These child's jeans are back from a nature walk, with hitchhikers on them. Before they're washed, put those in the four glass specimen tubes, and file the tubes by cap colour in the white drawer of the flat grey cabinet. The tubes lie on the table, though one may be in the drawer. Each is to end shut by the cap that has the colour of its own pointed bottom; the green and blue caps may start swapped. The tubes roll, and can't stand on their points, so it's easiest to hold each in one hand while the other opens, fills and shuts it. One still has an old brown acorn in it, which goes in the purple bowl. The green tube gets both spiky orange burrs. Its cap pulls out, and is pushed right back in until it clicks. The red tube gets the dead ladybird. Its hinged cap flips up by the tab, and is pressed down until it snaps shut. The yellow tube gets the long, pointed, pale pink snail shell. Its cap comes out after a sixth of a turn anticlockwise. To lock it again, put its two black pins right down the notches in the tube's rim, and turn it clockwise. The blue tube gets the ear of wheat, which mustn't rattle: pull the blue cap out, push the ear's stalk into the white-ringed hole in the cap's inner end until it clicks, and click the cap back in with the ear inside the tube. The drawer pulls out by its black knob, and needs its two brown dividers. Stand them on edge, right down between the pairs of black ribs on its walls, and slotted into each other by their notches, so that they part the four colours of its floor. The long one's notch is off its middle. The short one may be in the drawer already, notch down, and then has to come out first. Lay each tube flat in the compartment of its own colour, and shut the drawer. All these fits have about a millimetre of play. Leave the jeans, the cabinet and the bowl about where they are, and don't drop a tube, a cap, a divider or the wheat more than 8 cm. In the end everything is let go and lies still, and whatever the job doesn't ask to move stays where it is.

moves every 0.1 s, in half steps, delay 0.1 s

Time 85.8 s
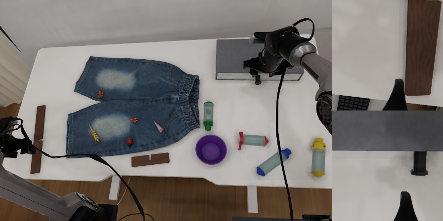C564 R557690366501598518600500492047 L347697306500600500599500516063

R500502508
R500500508
R500500508
R500500508
R500500506
hold
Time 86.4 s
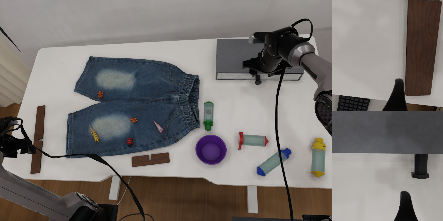C564 R557690367501598519600500492047 L347697306500600500599500516063

hold
hold
hold
R502530506 L500526500
R503554514500502500500 L498548500500502502500
R505566516 L500562498
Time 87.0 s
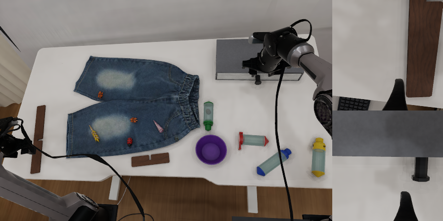C564 R557695368502598519600500492047 L346701306499600500599501516063

R505556512 L504554496
R505542512 L508544496
R505532512 L506536496
R505528512 L508532496
R507524510 L508528496
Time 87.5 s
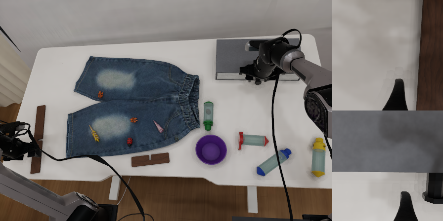C564 R556703370502598519600500492047 L346709306498600500599502515063

R506520508 L510524495
R508518506 L510520497
R508516506 L510520497
R508516506 L510520495
R508516506 L510520495
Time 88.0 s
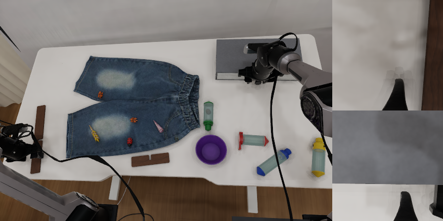C564 R556708371502598519600500493047 L345713306498600500599502515063

R510510505 L510514495
R510504503 L510508495
R510500501 L510504497
R510498501 L512504497
R510498501 L512504497
R510498501 L510504495
R508498502 L508504498
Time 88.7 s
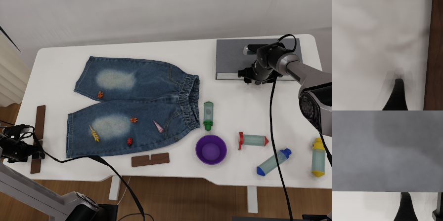C564 R557709371502598519600500492047 L346714306498600500599502515063

R504498500 L506502500
L506502498
L506502500
L506502500
L504502498
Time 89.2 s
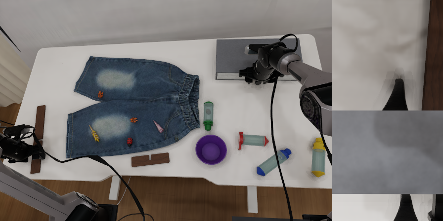C564 R557709371502598519600500492047 L346714306498600500599502515062

hold
hold
R500500500500500502460 L502502500500500500460
R500500500500500502460 L502502500500500500460
R500500500500500500468 L498500500500500502460
R494500500500500502480 L500500500500500500465
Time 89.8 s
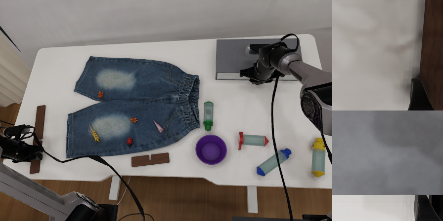C564 R558709371502598519600499491022 L347714306499600500599501515036

R494500500500500502480 L500502500500500500465
R494500500500500502480 L500502500500500500465
R496500500
R496500500
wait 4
R494500470
R493502440
R495502446
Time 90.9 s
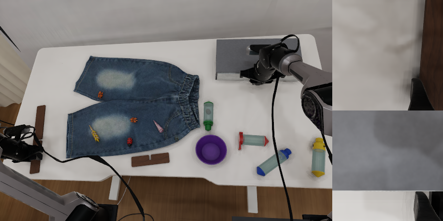C564 R557709367501598520600501492022 L347714306499600500599501515036

R495502438
R494504426
R495504438
R495502434
R494504426
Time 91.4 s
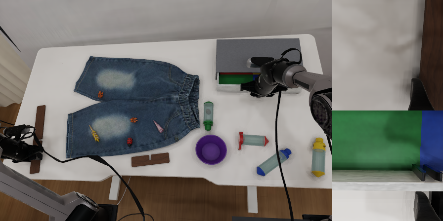C564 R556709356501598520600501492022 L347714306499600500599501515036

R495504440
R495504442
R495504442
R495504438
R496502456
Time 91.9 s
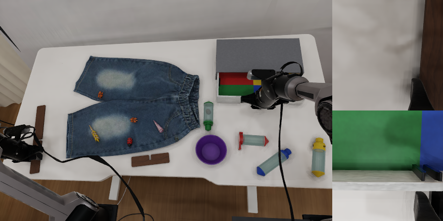C564 R555709344501598520600501492022 L347714306498600500599501515035

R498502464
R498502466498502498490
R498502466
R498502470
R499502472
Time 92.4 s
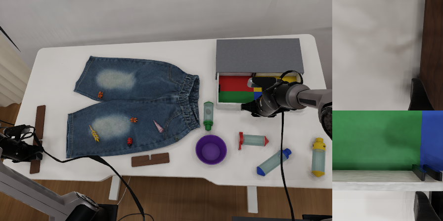C564 R555709338501598520600501492022 L347714306498600500599501515035

R499502474
R499502474
R499502472
R499502476
R499502484
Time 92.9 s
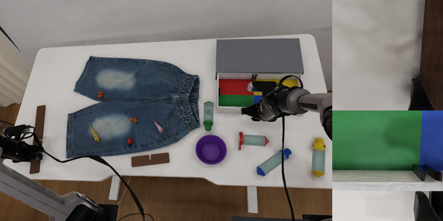C564 R554709335501598520600501492022 L347714306498600500599501515035

R499502488
R499502488
R499502488
R499502488
R499502488
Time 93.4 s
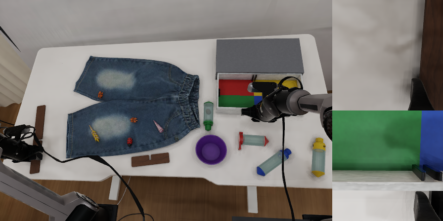C564 R554709335501598521600501491022 L347714306498600500599501515035

R499502490
R499502490
R500502492
R500502492
R500502492
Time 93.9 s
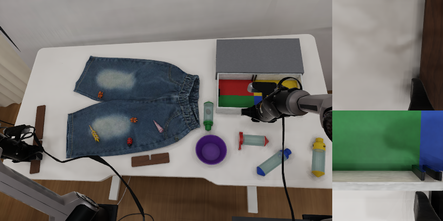C564 R554709335501598521600501491022 L347714306498600500599501515035

R500502492
R500502494
R500502494
R500502494
R500502494
R502502494
R502502494
R502502494
R502502494
R502502494496500498522
R502502494496500498522
R502500496498498498517
R507498514
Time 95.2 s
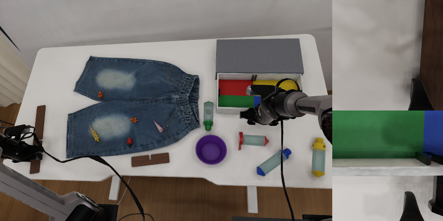C564 R553710331502599517600499490042 L347714306498600500599501515035

R507496520506498502500
R507496520
R505496518
R500460506
R498422494
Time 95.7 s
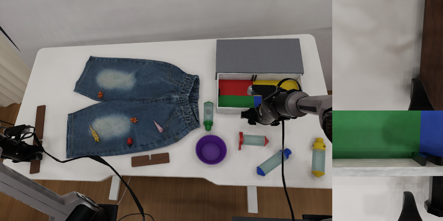C564 R554706333501598520600501491042 L347714306498600500599502515035

R497396486
R499392478
R499392478
R497390482
R495428486
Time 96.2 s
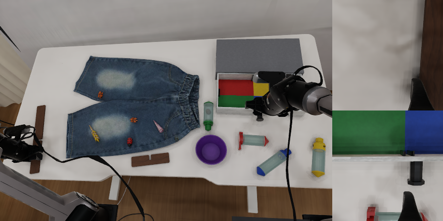C564 R555685332502598521599501490042 L347714306498600500599502515035

R493464488
R493494488
R493500490
R494500492
R494500492
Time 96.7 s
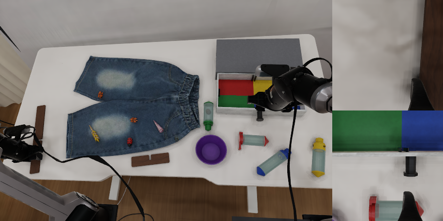C564 R555681331502598520600500490042 L347714306498600500599502515035

R496500496
hold
hold
hold
hold
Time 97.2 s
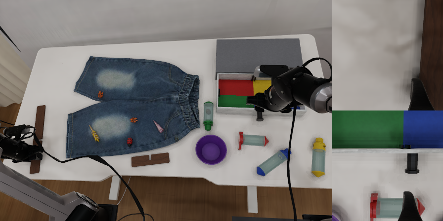C564 R554681330501598519600500490042 L347714306498600500599502515035

R474498493499500510500 L500470500
R447496487499502520500 L500440498
R427494484499504526500 L502414498
R441494489499504522500 L498414500
R439492487501504524494 L515422513502506498490
R429488486501504528494 L530430529504508496490
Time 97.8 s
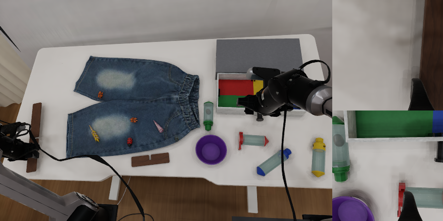C564 R542680327487598517598515488039 L349705306500600500599500516035

R425486486502506530500 L538432538504510494490
R425484484500506532500 L555446547506512492490
R431482484500508530500 L563462551507512490490
R431482484500508530500 L569470554509512487490
R449488489501506522500 L556476539507510490490
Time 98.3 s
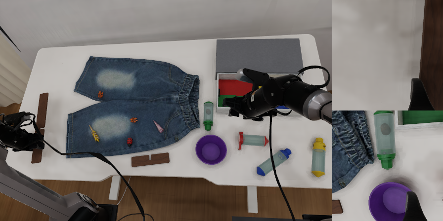C564 R528676324469593517593534484037 L358701314506600503599494512035

R451486489501506522492 L560476535505510490490
R447480489499508524492 L566476537505512488490
R439476487499510528500 L576474542507514486490
R453482490499508522500 L562474535507512490490
R456492494499508518500 L564472531507512490490
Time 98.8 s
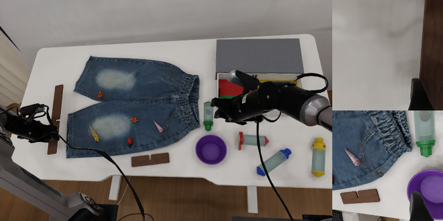C564 R516672321454587518585549480029 L372702321514599505599485508035

R450500497499508518500 L570472532505514488490
R442504497499510520500 L580472536507516486490
R456510498499508516500 L564474529505514490490
R480514501498506508500 L567472525505514488490
R498516502 L573472524507514486490
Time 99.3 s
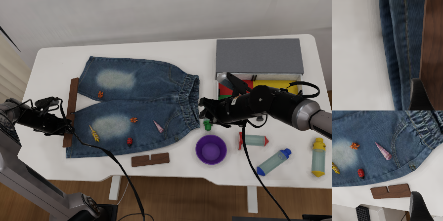C564 R506670320444581520577559476029 L386702327523597506597477502035

R504516502 L585470526507516484490
R506516502 L569470520505514488490
R506516502 L571470518505514488490
R504514502 L577470518505514486490
R502508502 L589468517507514484490
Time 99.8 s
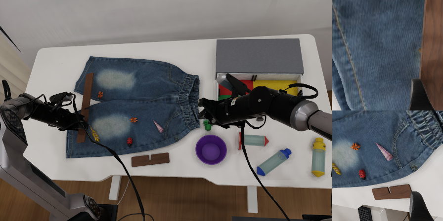C564 R507671320445581520577559475029 L399701330531595506595470498035

L571468514505514486490
L571468512505514486490
L579466510505514486490
L591466509505516484490
L572468506505514486490
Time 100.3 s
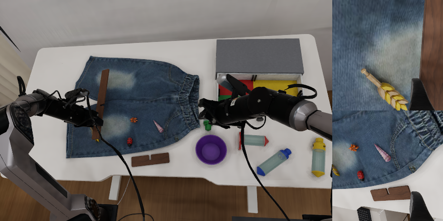C564 R507672321445581520577558475029 L414700332539592504592461493035

L572466504505514484490
L580464500505514484490
L592462499505516482490
L574464500507516484490
L574464496505516484490
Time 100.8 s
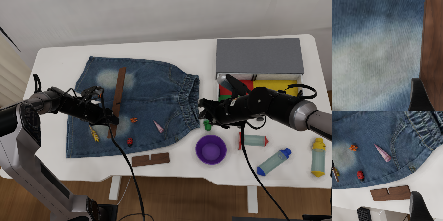C564 R507672321445581520577558475029 L430698332548588502587453489035

L580462494505516482490
L594460489505516480490
L574462492505514484490
L573460488505514484490
L577458486505516482490
